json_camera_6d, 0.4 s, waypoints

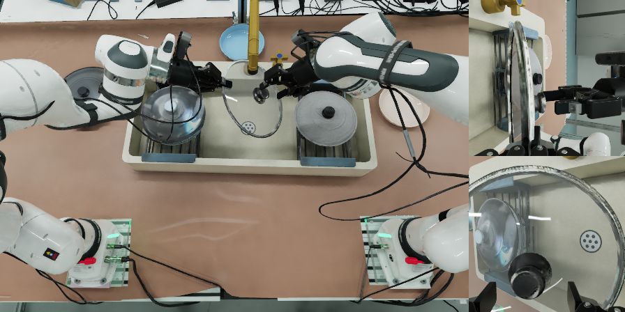R 110 -199 859, -63 24 74, 78 24 58, 74. L -20 -213 831, 92 15 35, 38 -29 -88, 5. Camera 1035, -2 -32 -95
{"right": {"position": [0.110, -0.199, 0.859], "rotation": [0.041, -0.942, 0.334, 0.779, 0.240, 0.580], "gripper": 0.074}, "left": {"position": [-0.020, -0.213, 0.831], "rotation": [0.034, -0.946, 0.322, 0.380, -0.286, -0.880], "gripper": 0.005}}

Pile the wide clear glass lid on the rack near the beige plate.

{"right": {"position": [0.093, -0.197, 0.873], "rotation": [0.045, -0.949, 0.312, 0.778, 0.229, 0.585], "gripper": 0.074}, "left": {"position": [-0.020, -0.213, 0.831], "rotation": [0.034, -0.946, 0.322, 0.380, -0.285, -0.880], "gripper": 0.000}}
